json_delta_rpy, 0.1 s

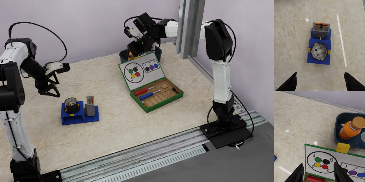R 425 -142 191, 57 32 -76, 41 -91 -8, 53. L 309 236 179, -6 -50 -86, -99 11 0, 79. Camera -643 245 909, 72 -27 -64, -36 -93 -1

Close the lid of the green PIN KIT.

{"right": {"position": {"x": 6.0, "y": -4.8, "z": 3.1}, "rotation": {"roll": -0.7, "pitch": 0.5, "yaw": -1.4}, "grip": 0.55}, "left": {"grip": 0.85}}
